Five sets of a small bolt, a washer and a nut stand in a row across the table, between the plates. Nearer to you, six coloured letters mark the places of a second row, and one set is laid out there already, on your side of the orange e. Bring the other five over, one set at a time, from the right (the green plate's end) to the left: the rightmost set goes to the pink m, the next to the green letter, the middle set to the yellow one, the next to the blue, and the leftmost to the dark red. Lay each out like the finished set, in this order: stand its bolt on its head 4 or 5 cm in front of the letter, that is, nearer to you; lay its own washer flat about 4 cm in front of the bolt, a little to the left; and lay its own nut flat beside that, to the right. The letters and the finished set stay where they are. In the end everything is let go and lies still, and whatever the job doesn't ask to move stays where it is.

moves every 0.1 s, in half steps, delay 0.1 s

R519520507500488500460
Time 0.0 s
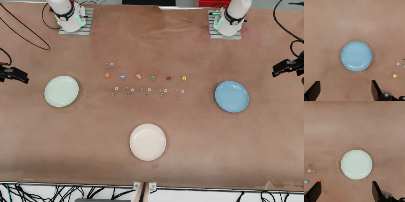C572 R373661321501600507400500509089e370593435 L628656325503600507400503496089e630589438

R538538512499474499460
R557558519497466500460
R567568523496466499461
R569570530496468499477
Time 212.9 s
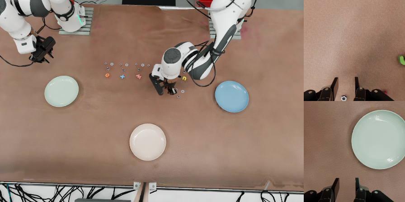C572 R365717380500600500450500413032e365587480 L530749345503600499457502590033e600613410

L562478490503500506500
L551482496503500506500
L544486500503500506500
L538486503504500504500
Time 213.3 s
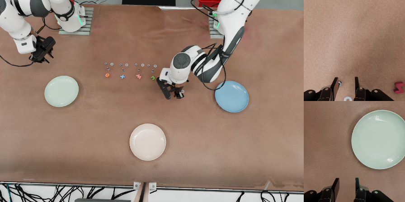C572 R365717380500600500450500413032e365587480 L538749341502600499457502590033e603612409

L533486506504502504500
L527484506503502506500
L524484507503500506500
L524484507503500506500
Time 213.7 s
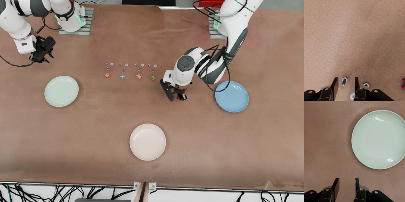C572 R365717380500600500450500413032e365587480 L541750339503600499457502590033e604612408

L524484507503500506500
L521484507503500506500
L517484511503500506500
L513482512503500506500
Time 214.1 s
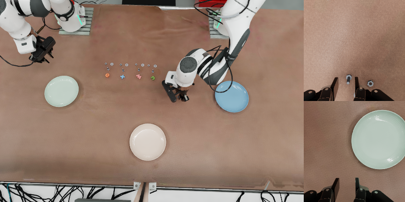C572 R365717380500600500450500413032e365587480 L544751338503600499456502590033e605612408

L509482514504502504500
L507480515504502504500
L506480514504500504500
L507480513
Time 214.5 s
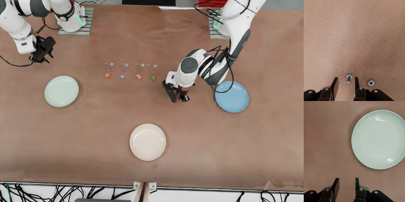C572 R365717380500600500450500413032e365587480 L544751338501600500457501590033e606611408

L509482511
L506488508
L503494506
L499500504
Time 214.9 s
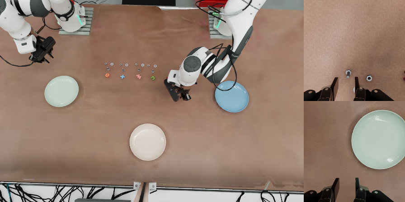C572 R365717380500600500450500413032e365587480 L545748340501600500457500590033e606610410

L496504502
L494504500
L496504499
L497504497
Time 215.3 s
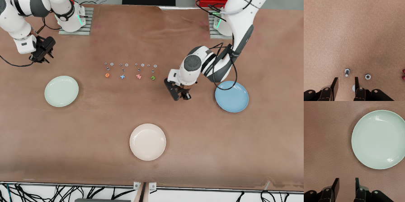C572 R365717380500600500450500413032e365587480 L545748340501600500457500590033e607609410

L497504497
L497504497
L497504497
L497504497
L497504497
L497504497
L497504497
L497504497
L497504497
L498502496
L498500496
hold
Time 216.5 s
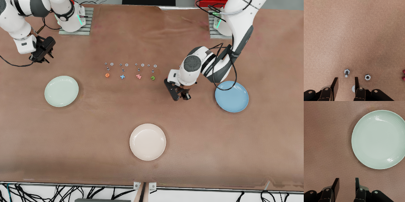C572 R365717380500600500450500413032e365587480 L545749340501600501457500590033e607610410

hold
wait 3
L500510500
L499520499
L499522499
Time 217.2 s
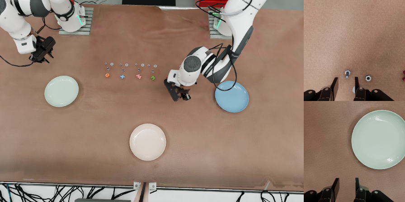C572 R365717380500600500450500413032e365587480 L545749340501600501457499590033e606610409

L498524496
L497522494
L497522492
L497520492
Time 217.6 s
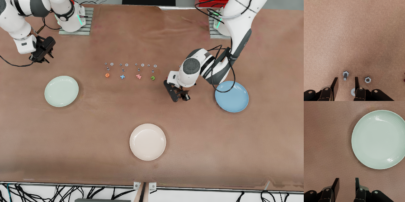C572 R365717380500600500450500413032e365587480 L545752341501600503456498590033e606612408

L498518490
L498516490494502500500
L501512490494502500500
L501508490494502500500
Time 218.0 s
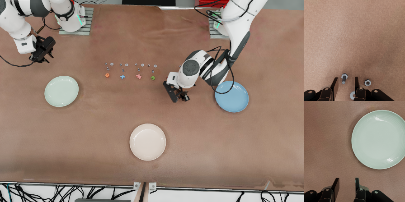C572 R365717380500600500450500413032e365587480 L544754341500600503456497590033e606613407

L503504489493502499500
L503502489493502499500
L503502489493502499500
L504502490493502499500
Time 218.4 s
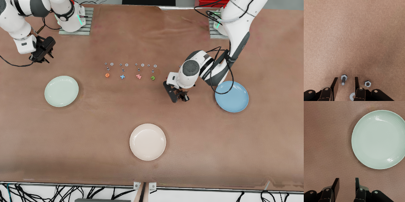C572 R365717380500600500450500413032e365587480 L544755341500600503456497590033e605613406

L505504491494502497500
L504504496
hold
hold
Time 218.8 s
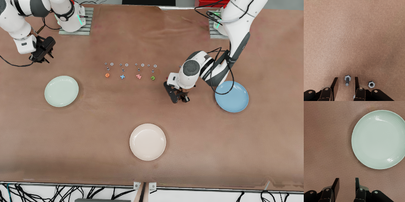C572 R365717380500600500450500413032e365587480 L545755339500600501457499590033e605614406

hold
hold
hold
L503498500
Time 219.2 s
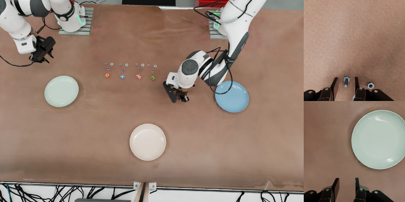C572 R365717380500600500450500413032e365587480 L544755339501600500457500590033e605614406

hold
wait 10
L501498501500500500468
L501498501500500500468
L501498501500500500470
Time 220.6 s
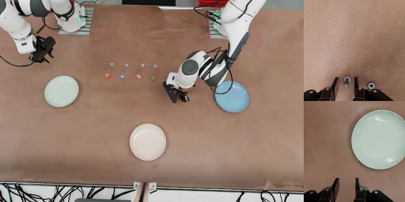C572 R365717380500600500450500413032e365587480 L544755339501600500457500590023e605614406

L501498501500500500485
hold
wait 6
L501484501
L500470500
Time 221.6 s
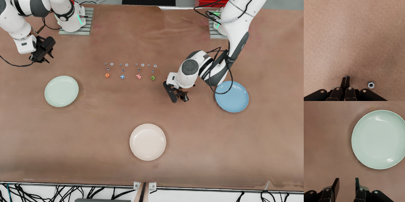C572 R365717380500600500450500413032e365587480 L544755339501600500457500590004e605613407

L497450509
L496436521
L491444553
L486458578
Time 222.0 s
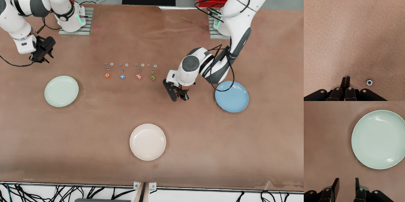C572 R365717380500600500450500413032e365587480 L543748340500600498458502591004e606609410

L485474588506498500497
L482486597506498500496
L478494598
L472496598
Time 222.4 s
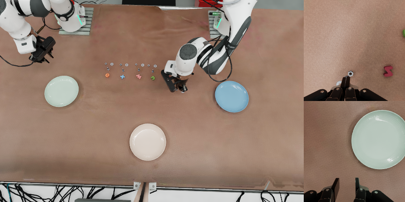C572 R365717380500600500450500413032e365587480 L541745353501600499458501591004e606604416

L475496576
L475494576
L473494577
L469494587
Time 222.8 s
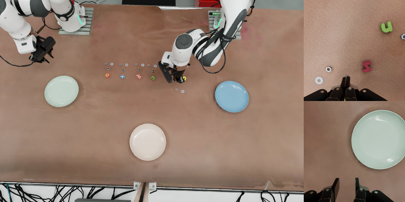C572 R365717380500600500450500413032e365587480 L538746365501600499458501591004e606602421

L473492571
L472498570
L475500564
L477504556
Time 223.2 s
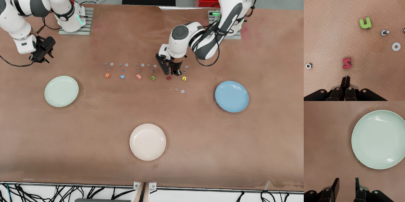C572 R365717380500600500450500413032e365587480 L535746376501600499458501591004e605600424

L480514544
L482522530
L486520517
L486524506
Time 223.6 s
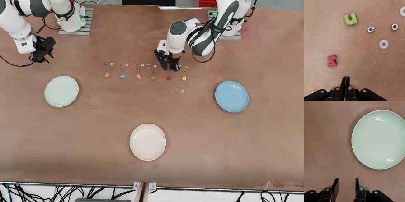C572 R365717380500600500450500413032e365587480 L533748383501600500457500590004e604600426

L487528499
L487530493
L486532492
L484534493
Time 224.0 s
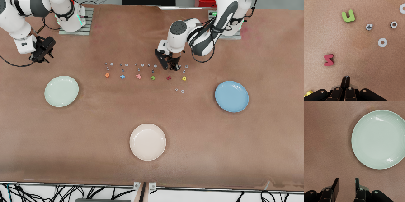C572 R365717380500600500450500413032e365587480 L534750383501600500457501590004e603600426

L483532492
L481530493
L483526492
L481524491
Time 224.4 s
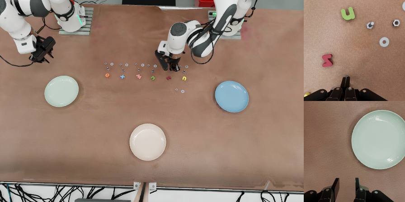C572 R365717380500600500450500413032e365587480 L534752384501600500457500590004e602601424

L481522491
L481520491
L481518491
L481518491
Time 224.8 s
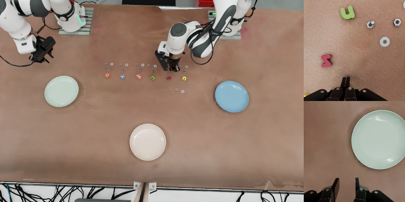C572 R365717380500600500450500413032e365587480 L534753384501600500457500590004e602601424

L481516491
L481516491
L484512490
L490508493
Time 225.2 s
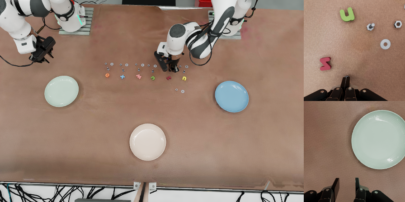C572 R365717380500600500450500413032e365587480 L532755383500600500457500590004e600603423

L496502496
hold
L506500503
L506500503
